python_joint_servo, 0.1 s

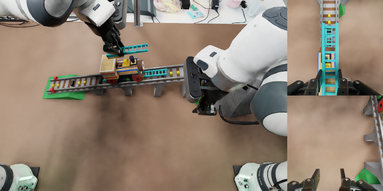R joints 61 -32 -6 -144 1 118 -34, 229 -195 325, 1 13 -99, 100 -2 0, 42. L joints -20 1 -22 -111 -18 126 58, 435 66 355, 2 -37 -93, -100 1 -2, 31. Camera -1 -5 847, 45 -3 -89, 0 -100 3
right.servo_j([1.060, -0.564, -0.112, -2.522, 0.011, 2.064, -0.599])
right.gripper.move(0.042)
left.servo_j([-0.355, 0.025, -0.391, -1.930, -0.312, 2.201, 1.009])
left.gripper.move(0.031)

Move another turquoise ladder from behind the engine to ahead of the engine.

left.servo_j([-0.483, 0.351, -0.428, -1.487, -0.102, 2.083, 0.772])
left.gripper.move(0.000)
